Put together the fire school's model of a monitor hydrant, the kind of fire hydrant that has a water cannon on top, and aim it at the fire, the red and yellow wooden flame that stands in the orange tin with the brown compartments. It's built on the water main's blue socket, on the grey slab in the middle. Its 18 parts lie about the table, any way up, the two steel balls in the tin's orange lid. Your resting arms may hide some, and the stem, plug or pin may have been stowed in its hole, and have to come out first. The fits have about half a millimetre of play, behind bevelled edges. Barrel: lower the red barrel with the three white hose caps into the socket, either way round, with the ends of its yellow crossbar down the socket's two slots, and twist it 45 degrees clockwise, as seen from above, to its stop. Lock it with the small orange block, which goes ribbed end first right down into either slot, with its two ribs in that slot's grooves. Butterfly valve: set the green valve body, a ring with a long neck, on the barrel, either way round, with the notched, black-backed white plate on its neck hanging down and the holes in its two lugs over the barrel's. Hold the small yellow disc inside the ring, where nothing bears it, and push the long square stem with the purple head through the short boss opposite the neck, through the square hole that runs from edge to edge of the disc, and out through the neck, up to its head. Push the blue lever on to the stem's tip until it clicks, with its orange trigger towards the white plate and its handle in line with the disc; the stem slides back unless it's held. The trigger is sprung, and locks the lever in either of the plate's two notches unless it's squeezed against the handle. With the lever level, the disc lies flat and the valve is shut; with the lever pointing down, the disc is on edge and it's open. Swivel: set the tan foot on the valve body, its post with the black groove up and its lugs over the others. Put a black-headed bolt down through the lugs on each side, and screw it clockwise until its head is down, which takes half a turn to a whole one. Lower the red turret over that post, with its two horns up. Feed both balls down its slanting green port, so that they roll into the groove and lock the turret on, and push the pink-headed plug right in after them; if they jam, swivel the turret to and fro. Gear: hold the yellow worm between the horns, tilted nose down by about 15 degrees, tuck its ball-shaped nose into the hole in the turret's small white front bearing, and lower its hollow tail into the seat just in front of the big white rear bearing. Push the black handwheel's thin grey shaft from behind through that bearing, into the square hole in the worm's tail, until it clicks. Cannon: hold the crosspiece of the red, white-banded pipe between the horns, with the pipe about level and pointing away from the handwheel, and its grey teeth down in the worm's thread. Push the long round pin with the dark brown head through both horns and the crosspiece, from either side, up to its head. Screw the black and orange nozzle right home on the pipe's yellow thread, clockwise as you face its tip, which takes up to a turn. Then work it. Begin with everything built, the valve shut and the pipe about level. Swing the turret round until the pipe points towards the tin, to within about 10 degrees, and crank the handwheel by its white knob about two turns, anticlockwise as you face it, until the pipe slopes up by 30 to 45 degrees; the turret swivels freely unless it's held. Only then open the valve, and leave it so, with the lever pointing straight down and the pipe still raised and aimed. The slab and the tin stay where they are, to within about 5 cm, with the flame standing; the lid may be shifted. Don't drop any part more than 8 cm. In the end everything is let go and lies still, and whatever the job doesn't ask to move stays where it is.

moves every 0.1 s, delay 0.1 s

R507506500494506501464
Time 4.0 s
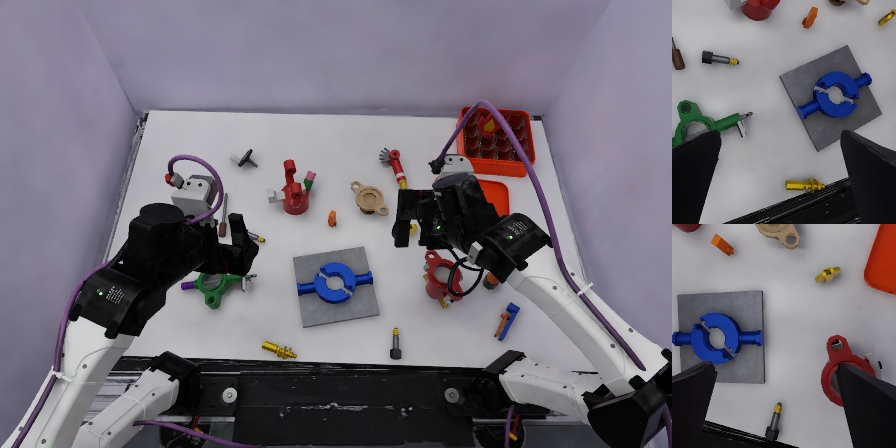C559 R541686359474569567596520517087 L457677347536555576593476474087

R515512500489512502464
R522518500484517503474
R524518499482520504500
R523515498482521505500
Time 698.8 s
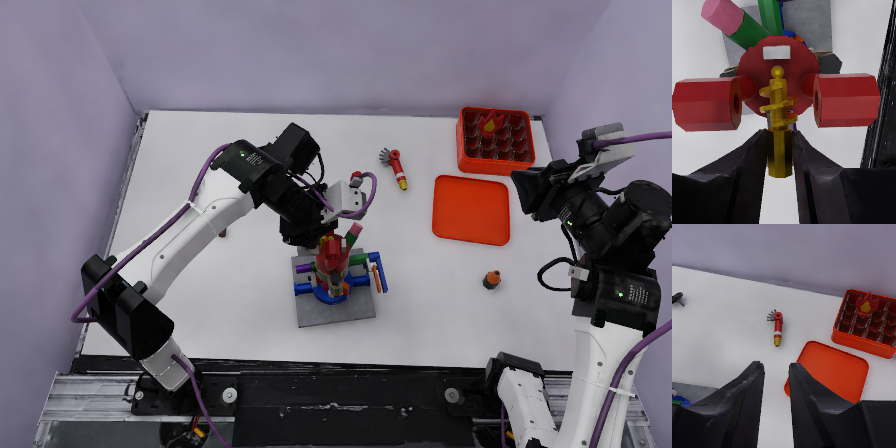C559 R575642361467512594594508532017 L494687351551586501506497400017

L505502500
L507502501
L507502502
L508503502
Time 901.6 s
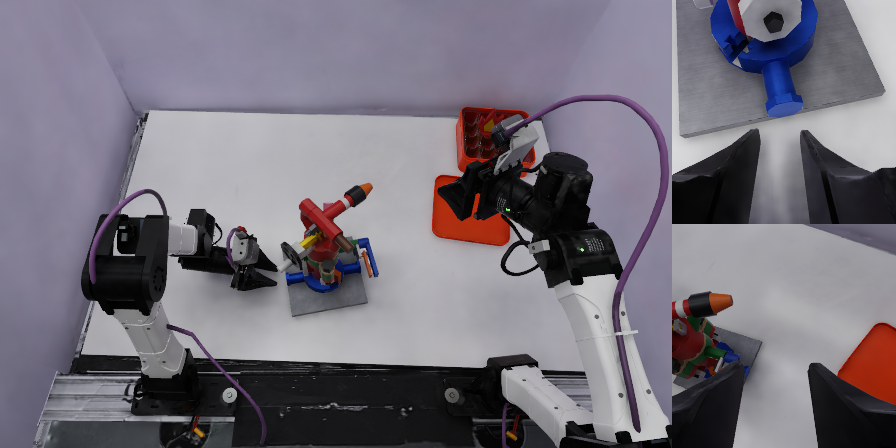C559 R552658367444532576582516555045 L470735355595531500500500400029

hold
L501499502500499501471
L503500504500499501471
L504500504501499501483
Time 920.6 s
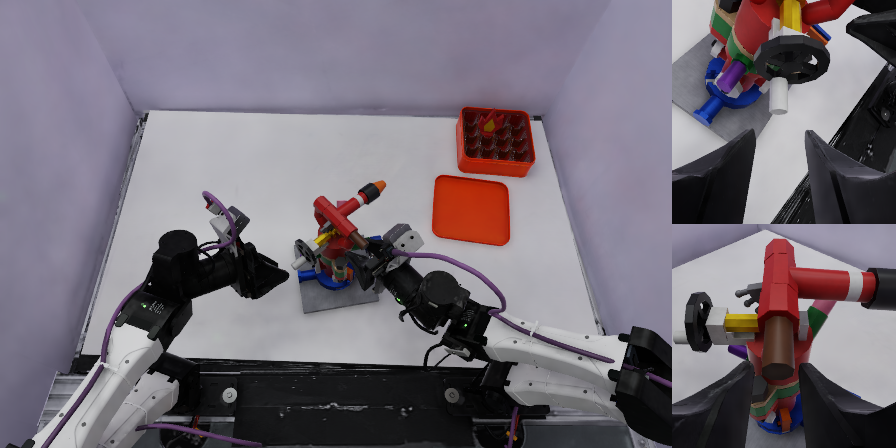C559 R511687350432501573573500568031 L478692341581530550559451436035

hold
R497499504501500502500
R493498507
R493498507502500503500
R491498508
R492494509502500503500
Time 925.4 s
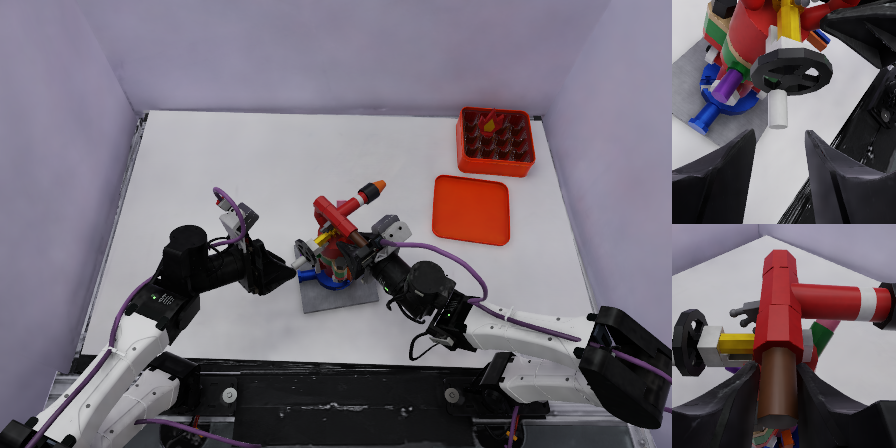C559 R507688355432499573573501568024 L481694343582531548557450435036

L506499510502497499500
L507501509502497499500
L505502508
L505504506500498500500
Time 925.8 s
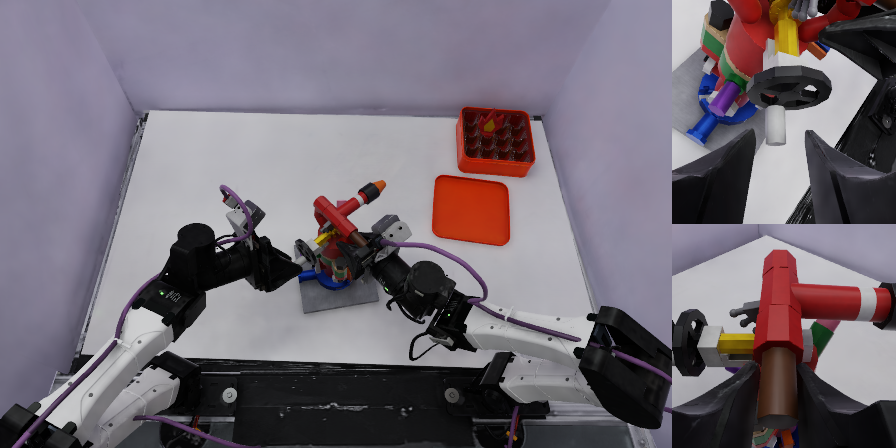C559 R507688355432499573573501568024 L484694345582530549557451434036

L504506505
L505508504498499500500
L504508504
L502507503
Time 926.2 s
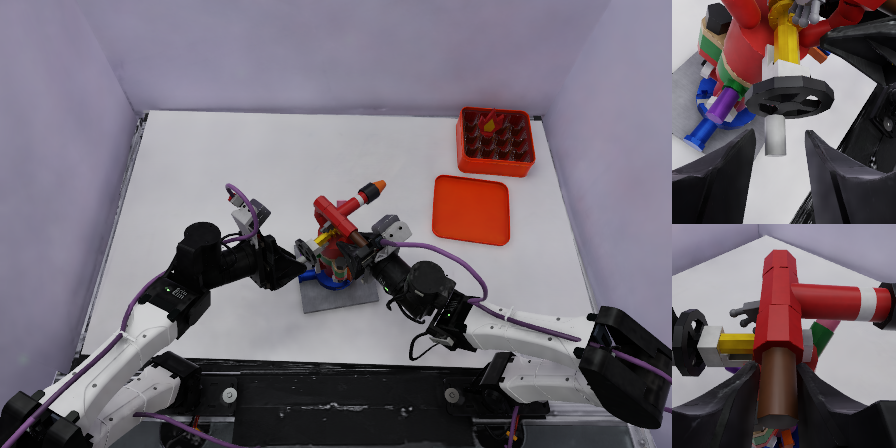C559 R507688355432499573573501568024 L486695346582530548557451434036

L500505502
L499505501499498501494
L499505501499498501494
L499506501499498501487
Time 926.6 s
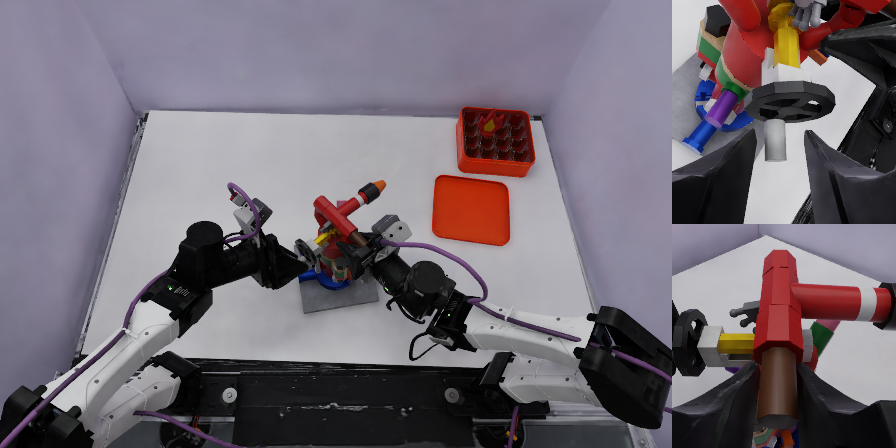C559 R507688355432499573573501568024 L486695347582530548556450434033

L499505501498498501487
L499505500499499501487
L499505500499500501488
L499505499499500500490
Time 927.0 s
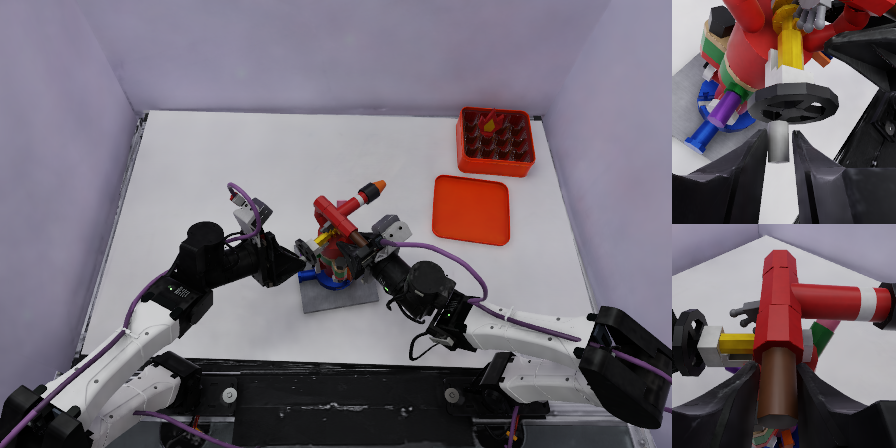C559 R507688355432499573573501568024 L486695347581530550558451435016

L500504499499500500492
L500504498499500500492
L500504498498500501495
L499504498498500501504
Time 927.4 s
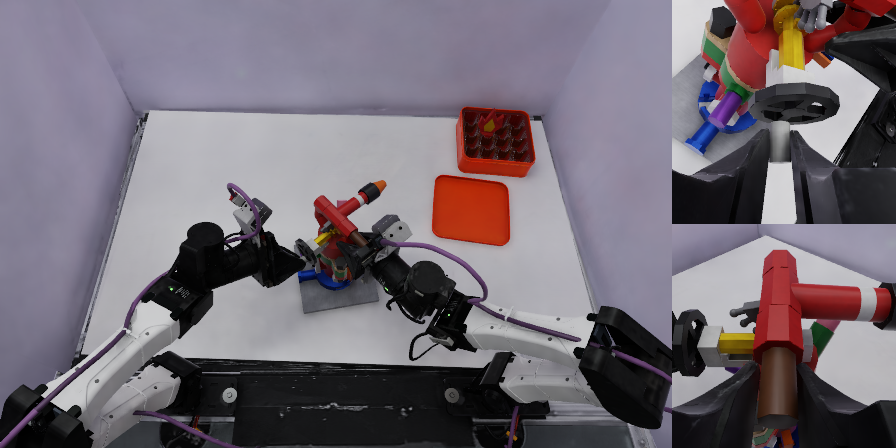C559 R507688355432499573573501568024 L486695347581529550558451435014

L499504498
L499504498
L499504498
L499504498
L499504498
L499504498
L499503498
L499503499
L500503499
L500503499
L500503499
L499503499
L499503499
L502503496
L504504494498499501500
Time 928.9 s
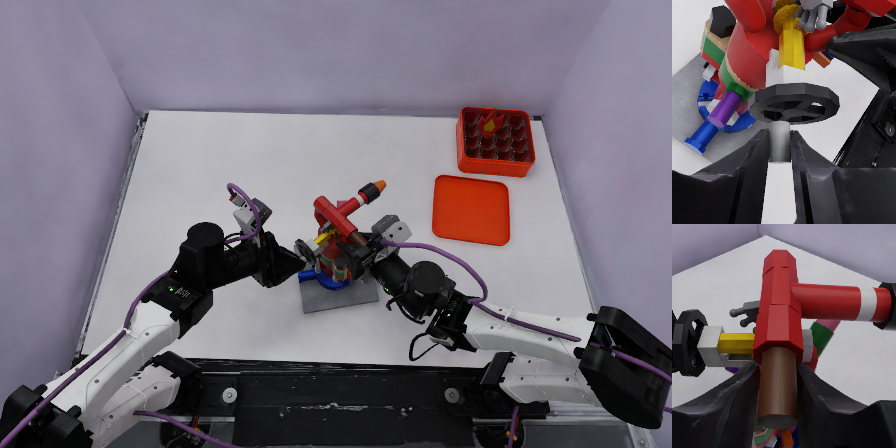C559 R507688355432499573573501568023 L486695347581530550558450435014

L506503491
L507503490
L507501489
L508499488497502499500
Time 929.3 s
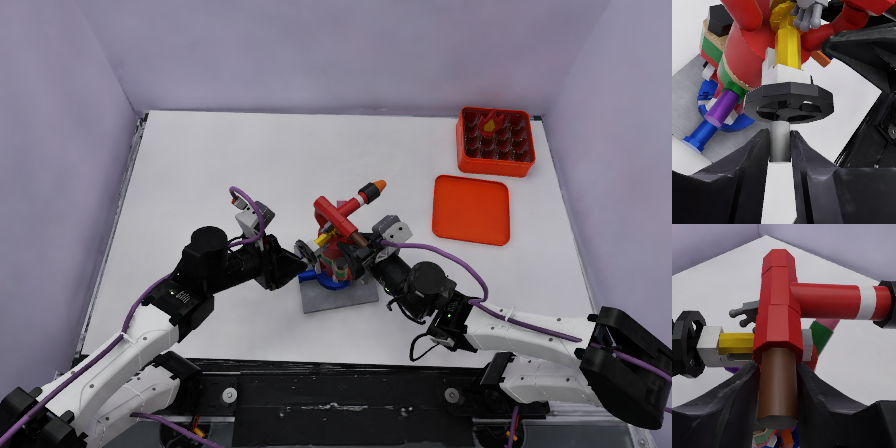C559 R507688355432499573573500568023 L487695346580531552560452436014

L508496488497503499500
L508493488496504498500
L509490488496505498500
L509486488497506497500
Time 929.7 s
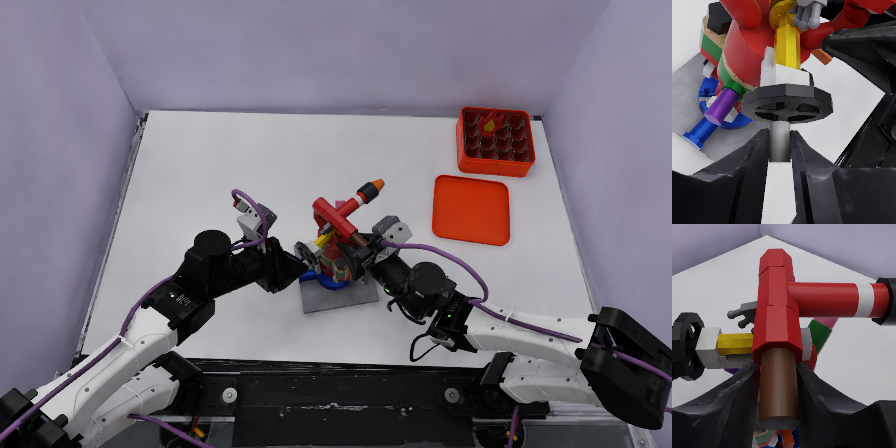C559 R507688355432499573573500568023 L488695345578532554563453438014

L509483489497506497500
L508480489498507496500
L508477490499507495500
L507473491500507494500
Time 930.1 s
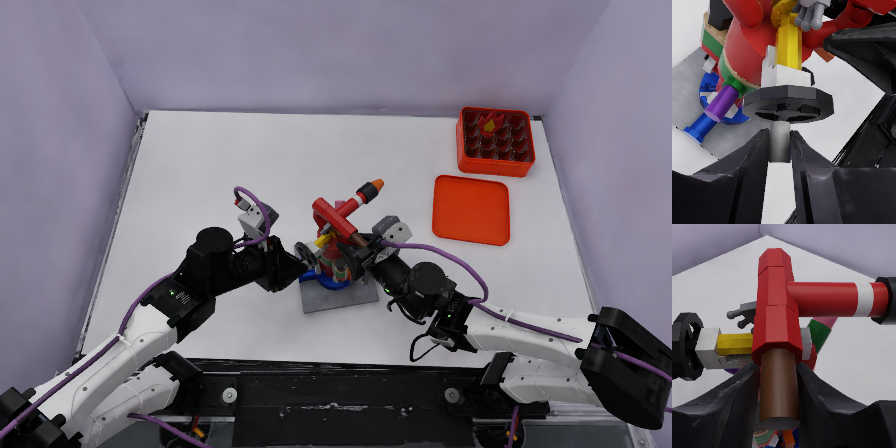C559 R507688355432499573573501568023 L487695345577535554564453439014

L506470493501507494500
L505467495501508493500
L504465497502508493500
L504463497504508492500
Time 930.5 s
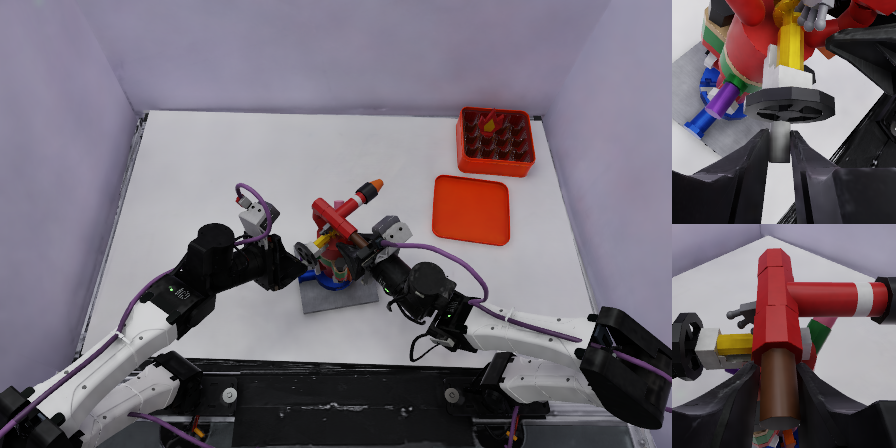C559 R506688355431499573573501569023 L487695345576539552565452441014

L503461499506507491500
L503460500507507491500
L502460503508506491500
R502501501 L501461505509505491500
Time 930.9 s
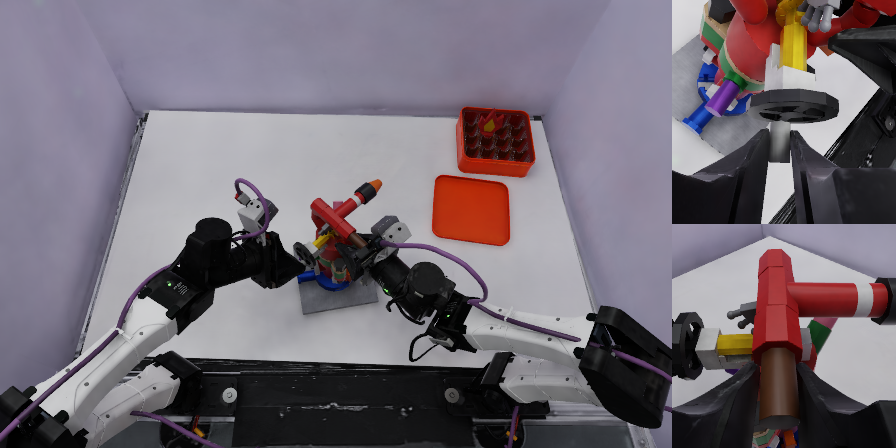C559 R506687355431499572572502569023 L486695345577541549564449442014

R502501502 L502460505510504491500
R502501502 L502460505510504492500
R502501502 L502460505511503492500
R502501501 L502460505511503492500
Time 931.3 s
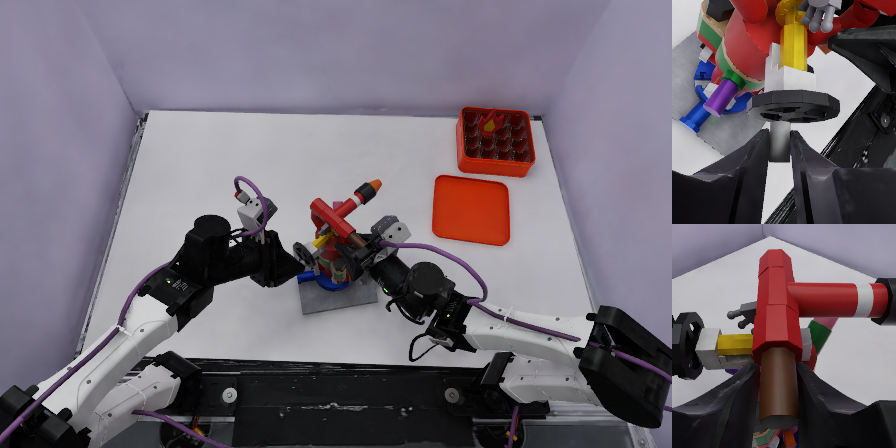C559 R506687354431499572572502569023 L486695345578541547563448442014

R502501501 L502460505511503492500
R502501502 L502460505511503492500
R502501501 L502460505511503492500
R502501501 L502460505511503492500
R502501501 L502461505512503492500
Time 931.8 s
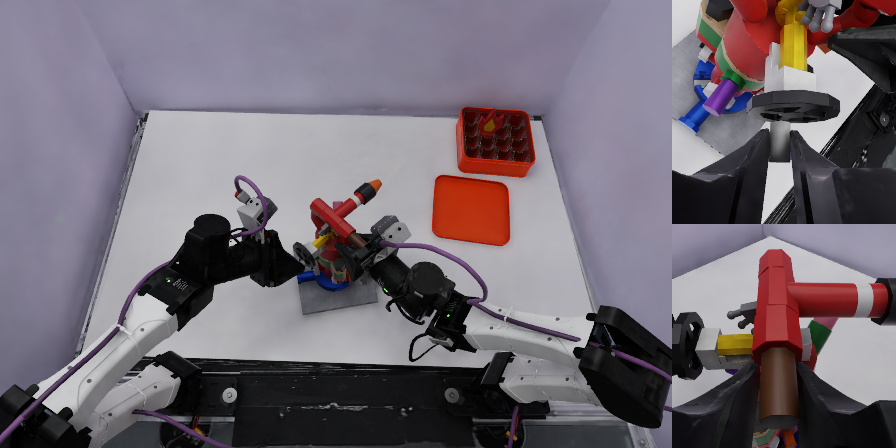C559 R506687354431499572572502569023 L486695345578541547562448442014

R502501501 L503460505512503492500
R502501501 L502460505512503492500
R502501501 L502460505512502492500
R502501501 L502460505512503492500
R502501501 L500500500500500500500
R502501501
R502501501
R502500501 L498497501
R502500501 L498497501
R502500501 L501493505506500496508
R502500501 L503488509512501492500
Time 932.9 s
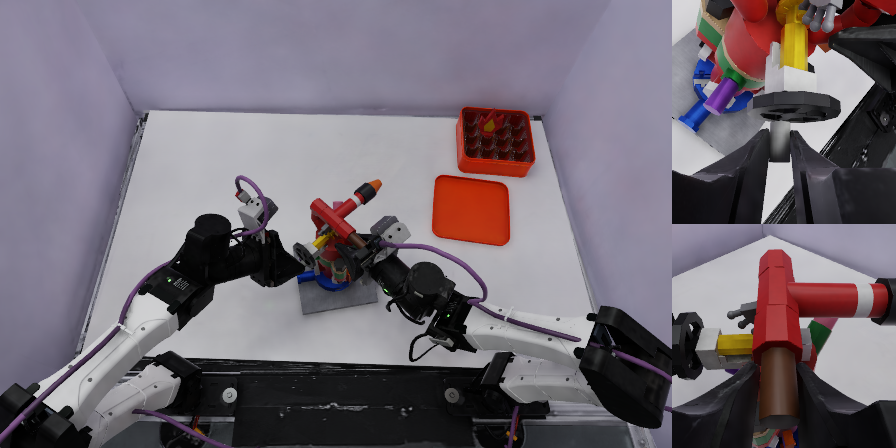C559 R506688354431499572572501569023 L486695345578541547562447442014

L502491509512500492500
L501493507511500493500
L500495506509500494500
L500497506507500495500
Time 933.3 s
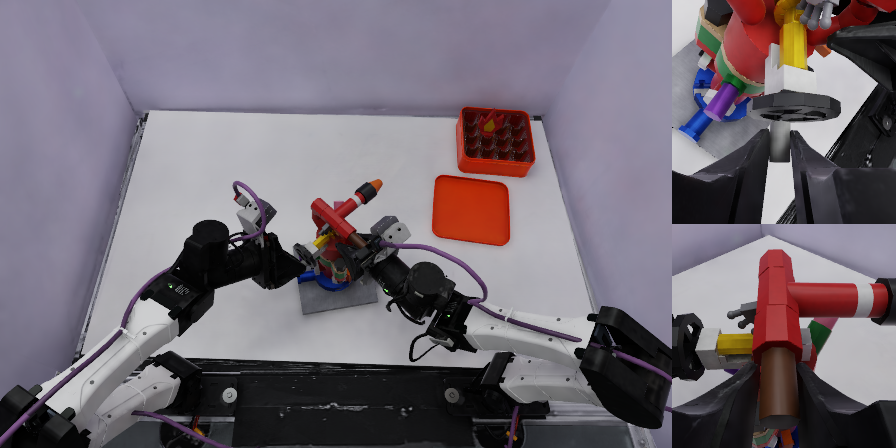C559 R506688355431499572572500569023 L487696345580536548560449439014

L499497506506500496500
L499497505505500497500
L499497505504500498500
L499497505504500498500
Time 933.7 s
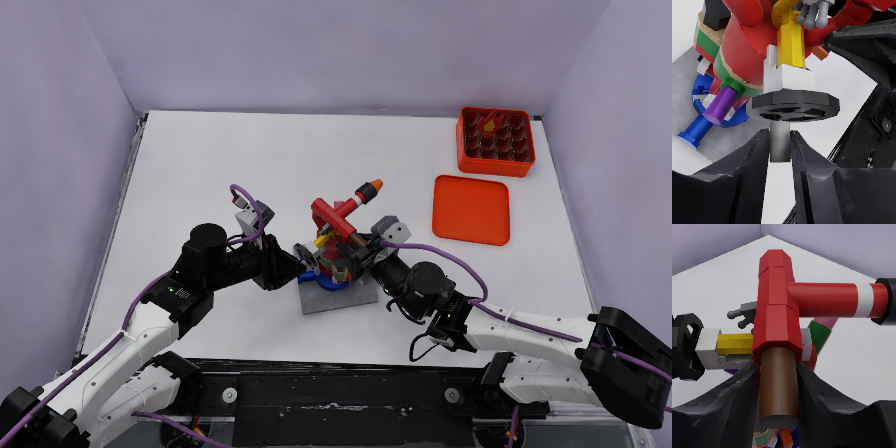C559 R506688355431499573573500569023 L487696345581533549559449437014

L499497505504499498500
L499497505504500498500
L499497505503499499500
L499497505
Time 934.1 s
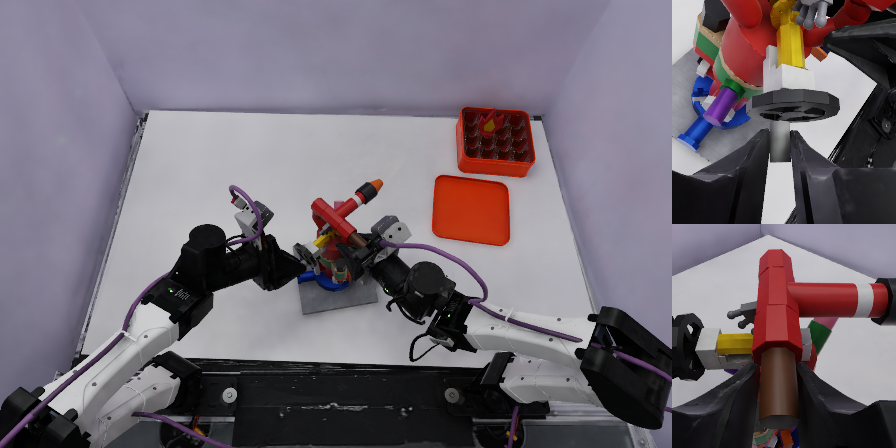C559 R506688355431499573573501569023 L487696345581531549558449436014

L499496504
L500496504
L500496504
L500496503
L500495503
L500495503
L500496503
L500496502
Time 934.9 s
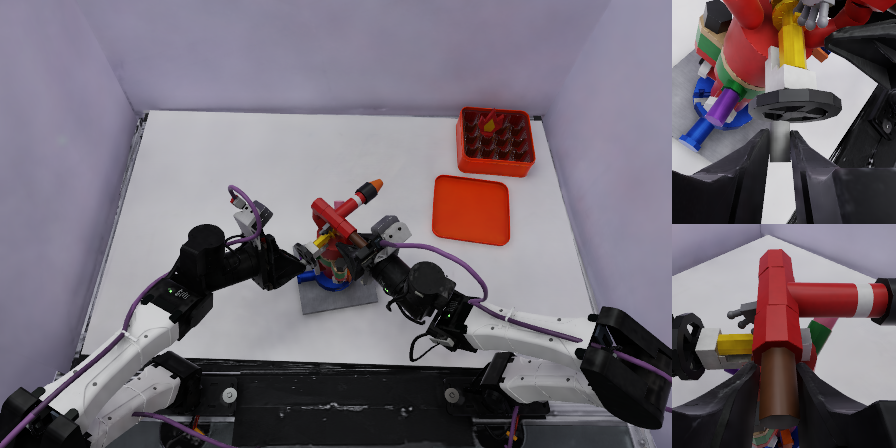C559 R506688355431499573573501569023 L486696346581531549558449436014

L500496502
L500496502
L500497502
L501497502
L500497502
L501497502
L501497501
L501497501
L501496501
L501497501
L498498502502497499500
L496499503502494498500
L498500500502494498500
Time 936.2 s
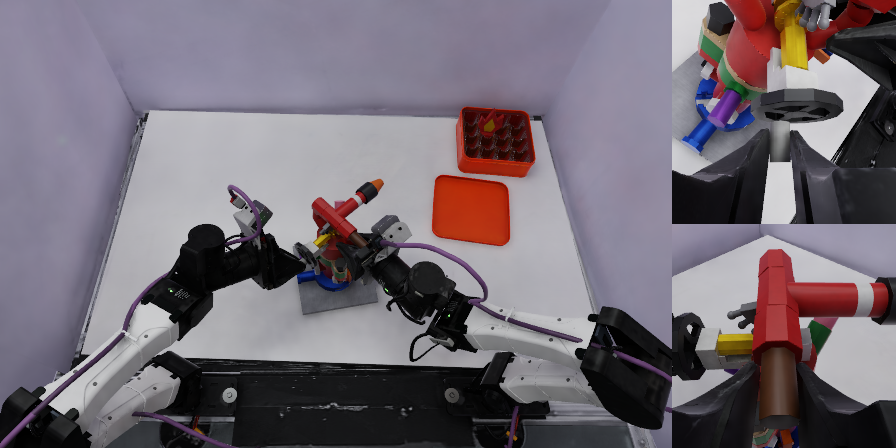C559 R506688355432499573573501568023 L486696346581531550558450436014

L500502498501494499500
L503502495500496499500
L505502493
L506502491
